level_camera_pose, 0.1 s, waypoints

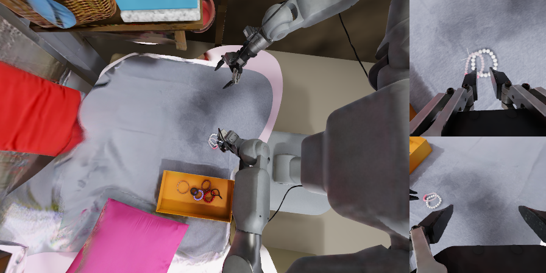R 66 680 414, -59 77 -24, -37 1 93, 100. L 74 832 154, -32 90 28, 66 0 75, 19. Camera 915, 0 98 21, 100 0 0
R517670354441577476463501593100 L519708288468590528566500575019

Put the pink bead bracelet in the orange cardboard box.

L518711289469591529567500575019
